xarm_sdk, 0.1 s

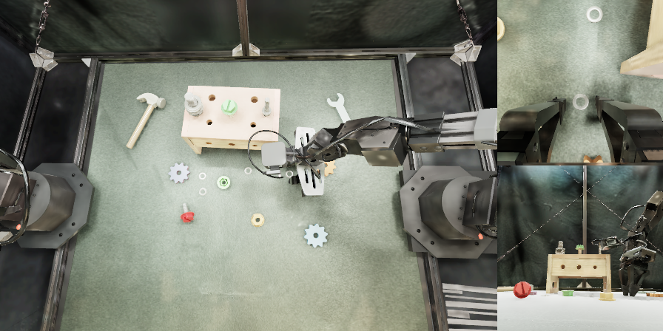R 86 -119 12, -6 33 -94, 100 8 -4, 31. L 0 335 260, -1 -20 -98, 100 -1 -1, 49. Camera -58 -45 645, 25 5 -97, 2 -100 -5
right.set_servo_cartesian([85.6, -118.5, 11.7, -177.8, -19.2, 94.1])
right.set_gripper_position(460)
left.set_servo_cartesian([-0.4, 335.2, 260.2, -179.5, 11.4, 89.7])
left.set_gripper_position(715)

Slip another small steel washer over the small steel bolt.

right.set_servo_cartesian([82.5, -118.6, 10.5, -177.8, -19.2, 94.6])
right.set_gripper_position(145)
left.set_servo_cartesian([-0.6, 335.4, 260.1, -179.5, 11.4, 89.6])
left.set_gripper_position(724)
